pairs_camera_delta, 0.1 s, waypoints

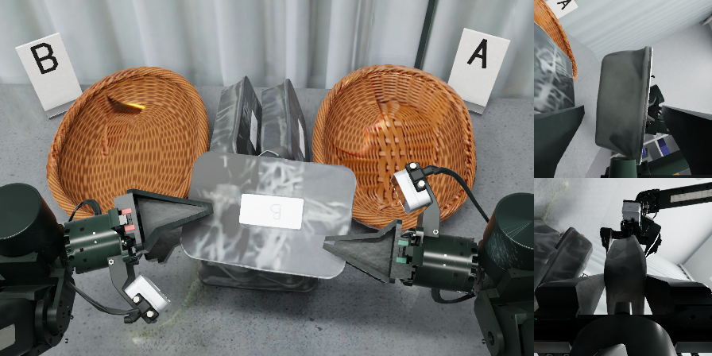R 68 73 576, -98 -13 16, -13 -18 -97, 46. L -70 42 595, 97 -22 10, 5 -24 -97, 84. Camera 699, -3 -64 -77

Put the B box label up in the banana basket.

R: position x=+0 y=+0 z=+0 rotation rx=+0.4 ry=+0.7 rz=+0.4 grip=-46 | L: position x=+11 y=-3 z=+5 rotation rx=-0.7 ry=-1.2 rz=-1.1
